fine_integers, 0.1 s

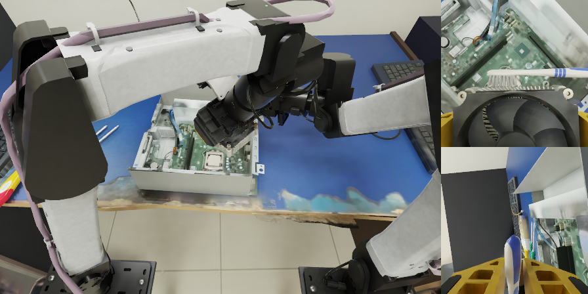R 379 -49 152, 44 87 -22, -17 -16 -97, 12. L 272 10 176, 40 31 -86, 69 -72 6, 82. Camera -84 1 551, 61 3 -79, 4 -100 -1
37851,-4935,15211,-17348,4837,-2765,1185,27199,1027,17595,-26923,-10987,-7621,8184

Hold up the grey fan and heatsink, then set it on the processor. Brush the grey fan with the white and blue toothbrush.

38432,-6002,16197,-17229,4877,-3172,0,27199,1027,17595,-26929,-10993,-7618,4120
